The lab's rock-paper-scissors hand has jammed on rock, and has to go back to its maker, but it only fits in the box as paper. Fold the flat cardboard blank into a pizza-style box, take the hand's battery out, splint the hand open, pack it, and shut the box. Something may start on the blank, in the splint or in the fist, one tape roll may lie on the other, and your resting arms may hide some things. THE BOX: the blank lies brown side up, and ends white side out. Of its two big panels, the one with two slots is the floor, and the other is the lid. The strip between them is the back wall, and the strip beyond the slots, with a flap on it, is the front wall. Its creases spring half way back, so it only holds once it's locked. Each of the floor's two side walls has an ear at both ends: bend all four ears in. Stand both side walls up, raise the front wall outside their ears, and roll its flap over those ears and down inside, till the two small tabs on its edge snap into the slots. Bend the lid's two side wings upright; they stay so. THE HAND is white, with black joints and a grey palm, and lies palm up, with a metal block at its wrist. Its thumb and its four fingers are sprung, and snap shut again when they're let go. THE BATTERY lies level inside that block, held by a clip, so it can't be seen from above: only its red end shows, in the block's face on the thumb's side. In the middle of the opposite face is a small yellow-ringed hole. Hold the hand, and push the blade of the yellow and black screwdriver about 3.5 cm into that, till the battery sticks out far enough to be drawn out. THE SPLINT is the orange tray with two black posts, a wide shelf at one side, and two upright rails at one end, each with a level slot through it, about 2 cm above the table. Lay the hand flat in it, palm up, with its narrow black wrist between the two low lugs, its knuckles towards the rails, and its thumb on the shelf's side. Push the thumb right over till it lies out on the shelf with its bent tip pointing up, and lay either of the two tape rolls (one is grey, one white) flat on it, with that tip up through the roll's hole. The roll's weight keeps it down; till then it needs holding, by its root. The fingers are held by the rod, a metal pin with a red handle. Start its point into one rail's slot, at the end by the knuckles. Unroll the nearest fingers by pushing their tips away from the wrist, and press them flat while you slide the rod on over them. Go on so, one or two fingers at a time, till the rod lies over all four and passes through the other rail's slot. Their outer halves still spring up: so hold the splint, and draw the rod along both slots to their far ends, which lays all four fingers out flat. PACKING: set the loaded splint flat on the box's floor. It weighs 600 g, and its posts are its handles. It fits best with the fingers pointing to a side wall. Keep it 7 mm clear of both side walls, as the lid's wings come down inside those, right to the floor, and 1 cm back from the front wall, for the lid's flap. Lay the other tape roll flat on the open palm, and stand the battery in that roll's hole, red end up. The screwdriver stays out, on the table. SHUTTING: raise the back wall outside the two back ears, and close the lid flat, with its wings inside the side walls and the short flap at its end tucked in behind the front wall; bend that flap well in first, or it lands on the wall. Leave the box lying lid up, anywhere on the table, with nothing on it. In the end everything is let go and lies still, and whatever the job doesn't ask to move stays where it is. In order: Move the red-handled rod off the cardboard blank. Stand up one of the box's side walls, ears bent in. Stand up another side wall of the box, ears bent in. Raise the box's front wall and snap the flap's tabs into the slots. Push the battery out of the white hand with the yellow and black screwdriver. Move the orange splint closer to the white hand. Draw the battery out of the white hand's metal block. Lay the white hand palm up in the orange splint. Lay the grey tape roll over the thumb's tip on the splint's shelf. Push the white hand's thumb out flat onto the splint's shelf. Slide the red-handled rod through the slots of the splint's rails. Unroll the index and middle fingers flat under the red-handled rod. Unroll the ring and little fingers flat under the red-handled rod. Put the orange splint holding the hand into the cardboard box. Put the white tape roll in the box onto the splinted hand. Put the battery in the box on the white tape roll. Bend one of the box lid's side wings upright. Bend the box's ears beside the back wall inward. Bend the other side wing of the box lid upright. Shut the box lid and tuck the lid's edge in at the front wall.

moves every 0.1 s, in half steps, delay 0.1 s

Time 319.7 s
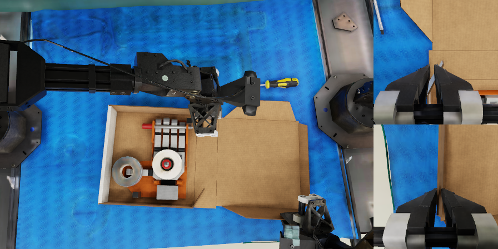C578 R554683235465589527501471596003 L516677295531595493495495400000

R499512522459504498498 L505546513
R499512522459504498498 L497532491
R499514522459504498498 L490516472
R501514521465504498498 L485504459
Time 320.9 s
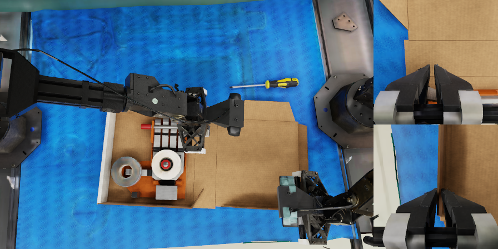C578 R554683239464593491502511599003 L509685286531595493495494400000

R503514508 L514442504
R502514506 L516442503500500494500
R502514506 L513452502500500494500
R502514506 L512456504500500494500
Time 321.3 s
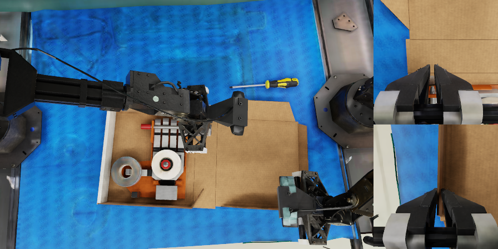C578 R554683239464593491502510599003 L510681286529595493495494400000

R502514506 L512454504500500494500
R502514506 L514452504499500492500
R502512506 L514452504499500492500
R502512506 L514452504501498491500
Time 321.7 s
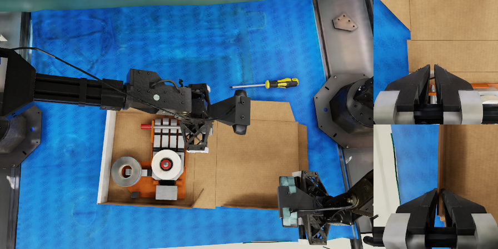C578 R554683239464593491502510599003 L510678286529595493495494400000

R503514508 L512456504502498493500
R502514506 L510462503500500494500
R503512508 L509468501500500494500
R503512508 L509470501500500494500
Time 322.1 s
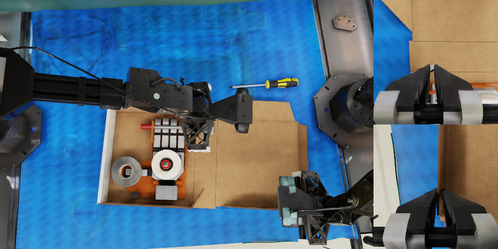C578 R554683239464593491502510599003 L511676286529595493496494400000

R503514508 L510470503500500494500
R502512506 L507470502499500492500
R503514508 L508470504499500492500
R503512508 L508472504500500494500
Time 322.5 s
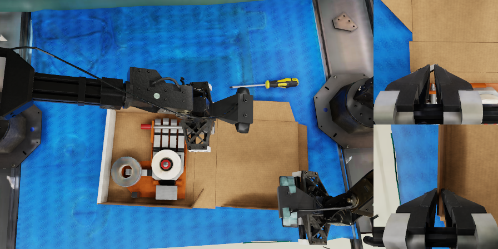C578 R554683239464593491502510599003 L511676286529595493496494400000

R502512506 L505474502
R502512506 L506472504500500494500
R503512508 L508472504502502493500
R502512506 L508472504500500494500
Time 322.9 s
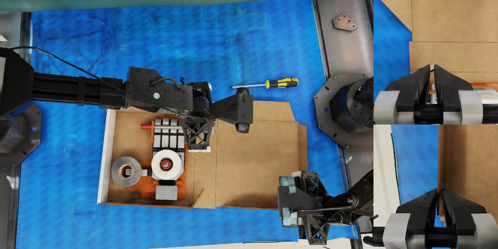C578 R554683239464593491502510599003 L511676286529595493496494400000

R502512506 L508472504500500494500
R502512506 L508472504500500494500
R502512506 L508472504502500493500
R502512506 L508472504502500493500
R502512506 L507472502499502492500
R502512506 L507474502500500494500
R502512506 L507474502500500494500
R502512506 L505474502500500494500
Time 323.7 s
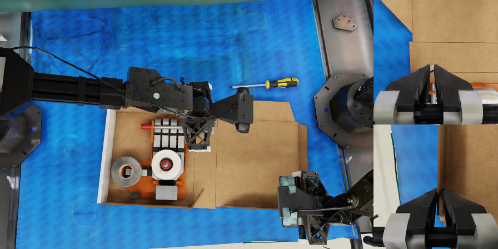C578 R554683239464593491502510599003 L511676286530595493496494400000

R502512506 L507474502500500494500
R502512506 L505474502500500494500
R502512506 L507474502500500494500
R502512506 L505474502500500494500
R502512506 L505474502500500494500
R502512506 L505474502500500494500
R502512506 L506458528500500494500
R502512506 L504440552500500494500
R502512506 L504436564
R502512506 L504436577
R502512506 L505434579498500494500
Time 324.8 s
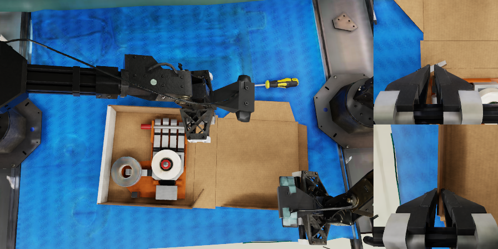C578 R554683239464593491502510599003 L511670292530595493495494400000

R502512506 L506442564
R496486506502502482498 L509442561494500496540
R489460504501502468498 L510440558492500494540
R480442505498506458498 L517452547485502495539
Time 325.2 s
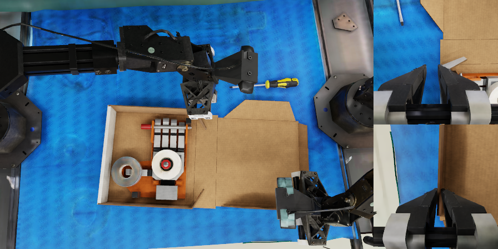C578 R554682239469595492501508600003 L512662302531595490494492401020

R473432503495508457498 L521466541479502495519
R466428501493508458498 L524482525473506495506
R463430503496508459498 L529488515470508494500
R456434501496508459498 L531492508469510492500
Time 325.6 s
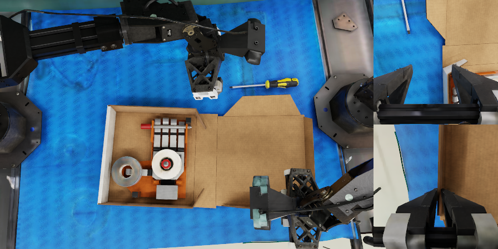C578 R550671240494600492503508600003 L515656307533592478490480403049

R452438502498506458498 L532492506469512490500
R448442502497506461498 L530492506468512488500
R452452502496506465498 L526490508473510489500
R457460505497506473498 L520492508477508489500
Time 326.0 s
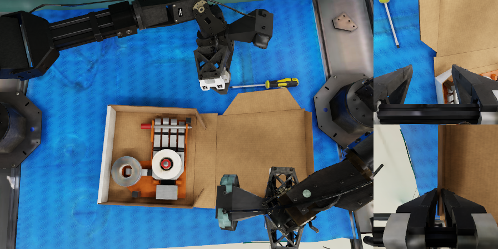C578 R543662240518598492506507600003 L520655307535584459482463409049

R472476504497504486498 L524488506476512485500
R482488502498504494498 L527488505472514482500
R488496502 L520490508481508488500
R491496503 L519488510483508487500
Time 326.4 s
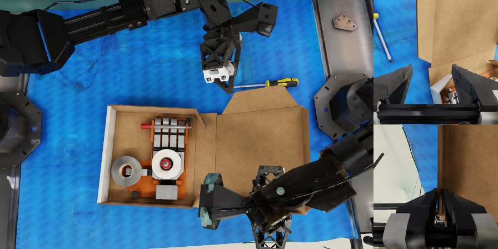C578 R541659240527596492508507599003 L524655307537575445473452416049

R491498503 L519488506482510485500
R491498503 L520488508481512483500
R491498503 L519488510481510483500
R491498503 L517486511483510481500
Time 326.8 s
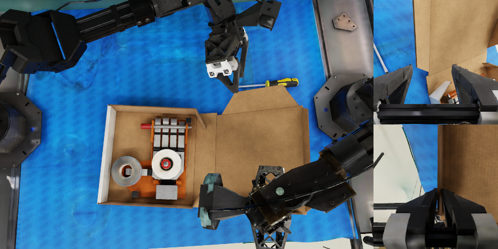C578 R540659240527596492508506599003 L527655307539566436465446423049

R491498503 L516486509483510481500
R491498503 L513486508486510484500
R492498503 L508488510492506488500
R492500503 L503490509495502493500
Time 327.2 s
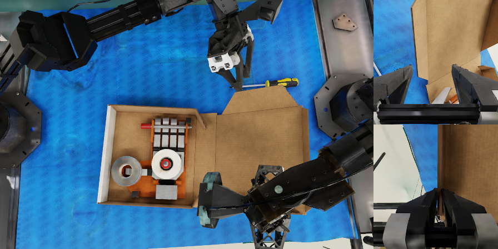C578 R540658240528596491509507599003 L530654308540558429456443430049

R494500502 L501490508498500494500
R494500502 L501488508
R497500503 L501490508
L499490509
R497500503 L499490509
R497500503 L499490509
L499490509
L499490509
L499490509
L499490509
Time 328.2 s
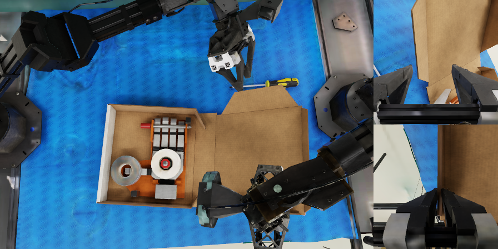C578 R540658240528596490509508599003 L530654308540557428455443431049

L498492507
L499492504
L499494503
L500494500
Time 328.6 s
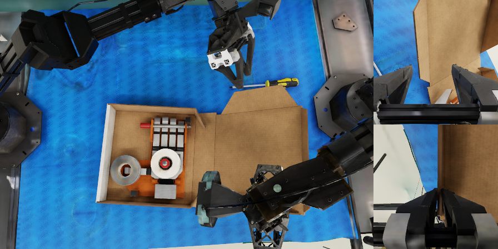C578 R539658240527596490509508599003 L530654309541556428455443431049

L500494500
L499496498
L500494500
L500496500
L500496500
L500496500
L500496500
L500494500
L500496500
L509516490
L516538479500502500500
L523558469
L526568459
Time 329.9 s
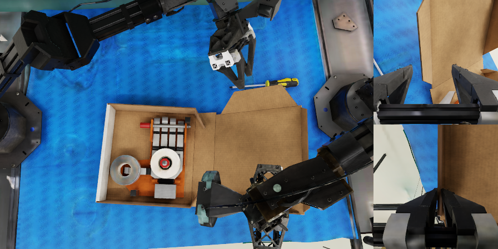C578 R539658240527596490509507599003 L531657309542555428455444430049

L523556458
L519542464499504503500
L513528472
L510516480
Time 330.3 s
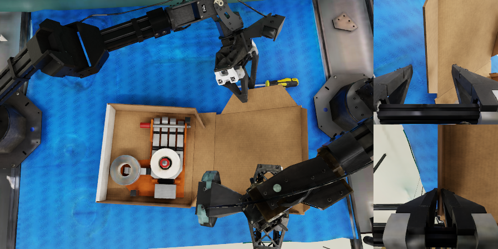C578 R539658240527596490509507599003 L535666304540556427455443431049

L508506487
L506504487
L504502486500502500460
L502500489500502500460
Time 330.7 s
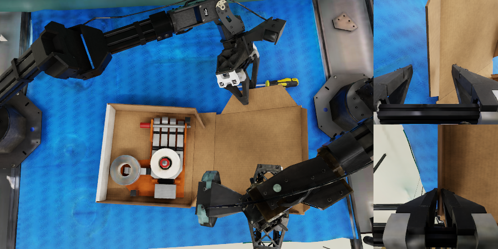C578 R539658240527596490509507599003 L536667303540556427455443431042

L502500489500502500464
L502500489500502500484
L502502489
L503504490
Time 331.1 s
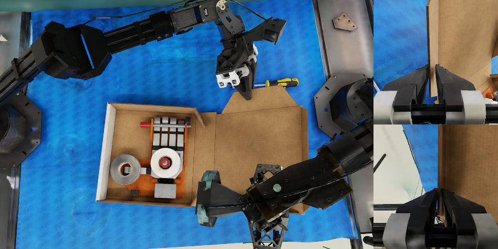C578 R539658240527596490509507599003 L535667303540555427455442432003

L503504490
L503504490
L503504490
L503504490
L503504490
L504504492
L503504490
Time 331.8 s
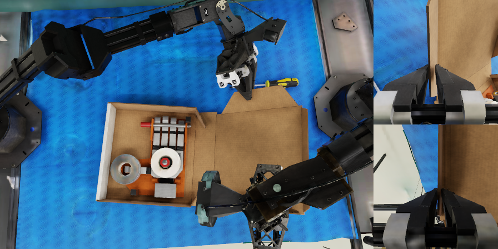C578 R539658240527596490509507599003 L536666303540555427454443432003

L497500486513492500498
L494496483523482500498
L490490478532476499498
L488488477534474499498
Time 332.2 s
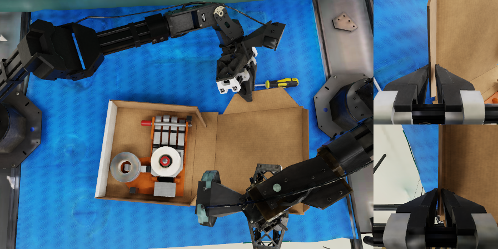C578 R539658240527596490509507599003 L536667302545561435459450424002

L488490479535474498498
L490492478534476499498
L493492479534476499498
L493494479534476501498
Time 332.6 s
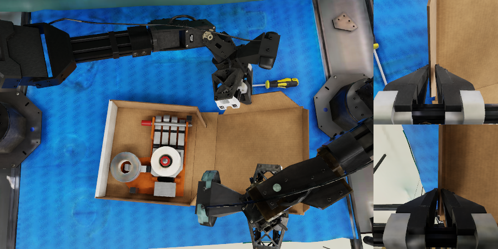C578 R539658240527596490509507599003 L535666299555572458472469409002

L493494479534474501498
L491496482534474499498
L491498482535476498498
L492500484534476499498
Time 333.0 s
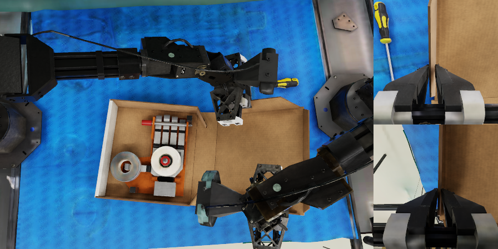C578 R539658240527596490509508599002 L535665296560578484488489401002

L495498485532478499498
L495498485529480498498
L495498491515492499498
L495498498500502500498
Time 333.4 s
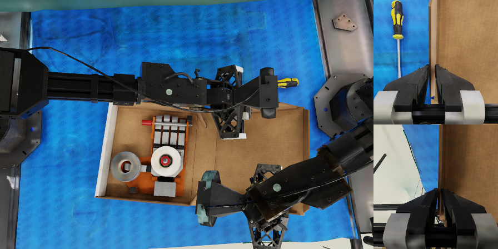C578 R539658240527596490509508599003 L534665294561579505501506400002

L495498498496504501498
L495500498
L495498498
L494498496
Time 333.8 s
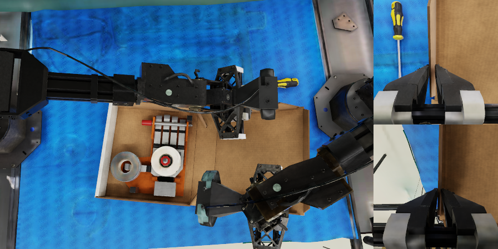C578 R539658240527596490510508599003 L534665294561579504499506400002

L495498498
L495498498
L495498498
L495498498
L495498498
L495498498
L495500498
L497500497
L497502497
L497502497
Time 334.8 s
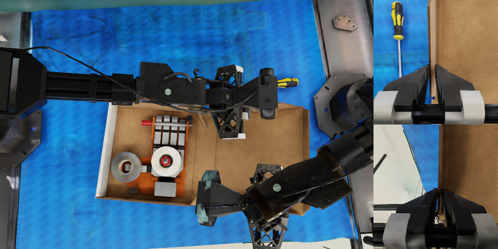C578 R539658240527596490510507599003 L534664294561579504499506400002

L499504498
L499504498
L497502497
L497504497
L499504498
L499504498
L497504497
L497504497
L499504498
L499504498
L497504497
R499500498500500500524 L499504498
R499500498500500500524 L499504498
R501500497500500500517 L497504499
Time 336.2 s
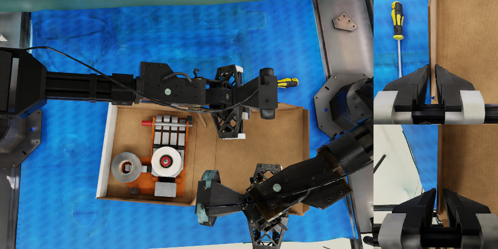C578 R539659241527596491510507599015 L534664294561579504499506400002

hold
R501498496
R501498496
R502500495
R502498495
R502498495
R497480497
R491462499
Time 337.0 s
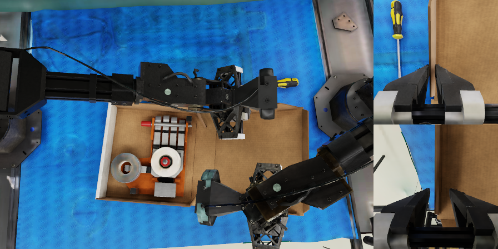C578 R539658241527596491509506599025 L534665294561579504499506400002

R492450501
R497448503
R522452507501498502475
R543458508503496503475
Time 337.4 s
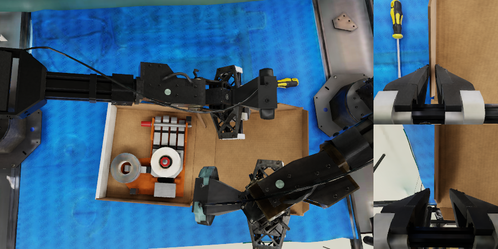C578 R538651242527596492509506599019 L534665294561579504499506400002

R567472510506496504487
R586486508508494504500
R584494504509492501500
R586498508509492501500
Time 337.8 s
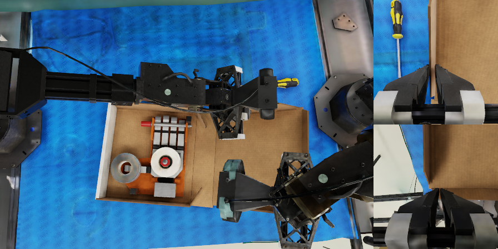C578 R548645245523597496508503600000 L534665294561579504499506400002

R589504511509492501500
R577506509508494499500
R562520508506496500500
R552532509506496498500
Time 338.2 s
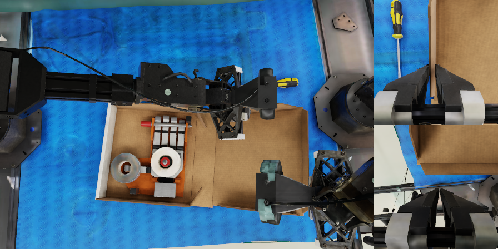C578 R560644247521598501505498600000 L534665294561579504499506400002

R543534508
R534536505
R526536501
R520532501
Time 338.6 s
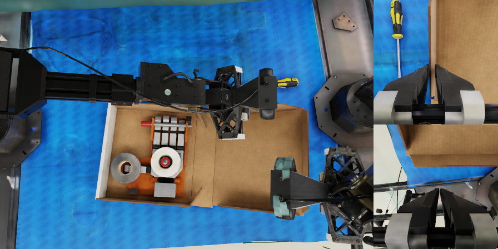C578 R566648249520598502504497600000 L534665294561579504499506400002

R517530500
R515526499
R516526498
R517526500
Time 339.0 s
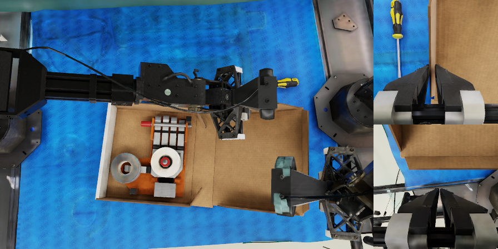C578 R567651250520598502505497600000 L534665294561579504499506400002

R516524498
R514518497
R512514498
R511512496
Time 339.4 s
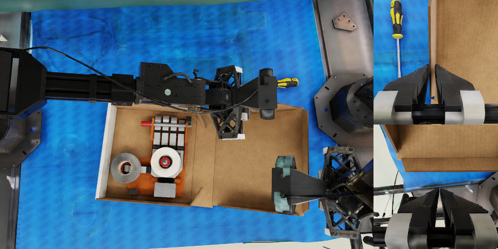C578 R568653250520598502505497600000 L534665294561579504499506400002

R511512496
R511510496
R511510496
R511510496
R511510496
R511510496
R509510497
R506508498
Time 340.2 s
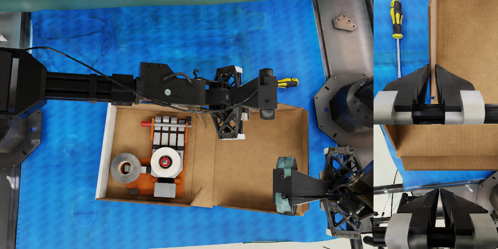C578 R569654250520598502504497600000 L534665294561579504499506400002

R502506499
R502506499
R499504498
R499504498
R502506499
R502504499
R500504500
R502504499
R499504498
R501504497
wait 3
R497524497
R492544494501502502500
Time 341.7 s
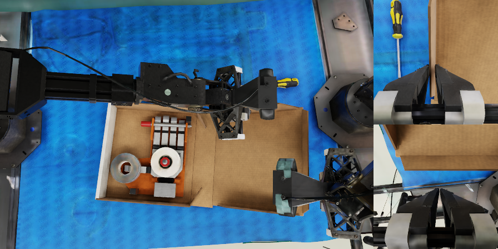C578 R569655250521598503504497600000 L534665294561579504499506400002

R483544495
R480536497
R473520501
R470510504
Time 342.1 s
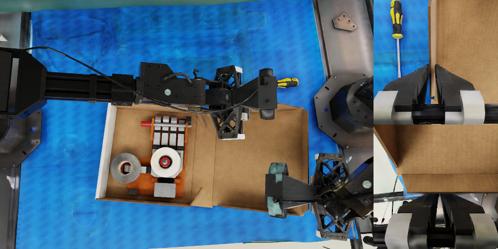C578 R567661248521598503504496600000 L534665294561579504499506400002

R464502506
R462498505
R464496506 L503496501
R472494506 L504496501
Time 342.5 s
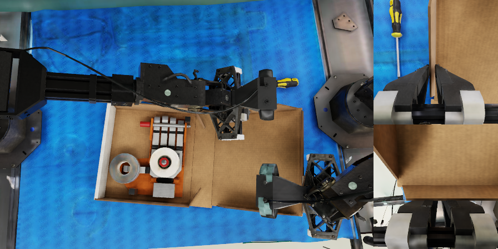C578 R564663249522597503504496600000 L533665294560580504499506400002

R479494505 L504496501
R482498504500504517500 L504496499
R482500504501502534500 L504496501
R487502505500500542500 L503496501
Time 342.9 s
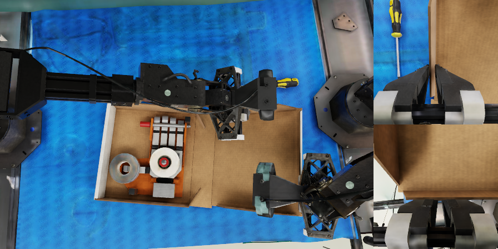C578 R562663249517598503505496600000 L533665294560580504499506400002

R491502503501498544500 L503496501
R492504503503498544500 L503498501
R494504502503498544500 L503498501
R494504502503498544500 L503498501
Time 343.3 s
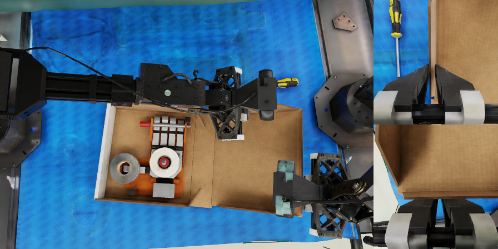C578 R560663249492600505507496600000 L533665294560580504499506400002

R494504502503496544500 L503498501
R494504502503496544500 L503498501
R494502502503496545500 L503498501
R492500503503496531500 L503498501
